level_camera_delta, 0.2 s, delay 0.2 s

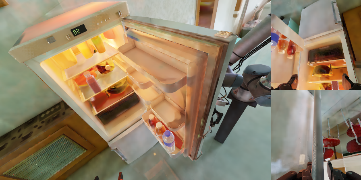R 198 632 289, -28 50 -82, 95 0 -32, 34. L -229 505 95, -6 51 86, -100 0 -7, 87. Camera 808, -18 68 71, 97 25 0

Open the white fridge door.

R520497517500495500499 L500500500500500500500
